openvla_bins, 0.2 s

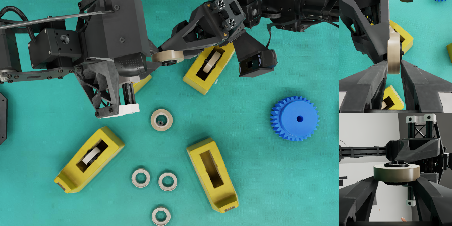R -2 -96 487, -76 53 -39, 40 -10 -91, 36. L -25 -79 463, 67 -9 73, 16 99 -3, 12. Camera 722, 0 -2 -100

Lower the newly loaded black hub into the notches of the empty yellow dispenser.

135 125 131 128 127 128 146 127 128 129 128 128 128 0
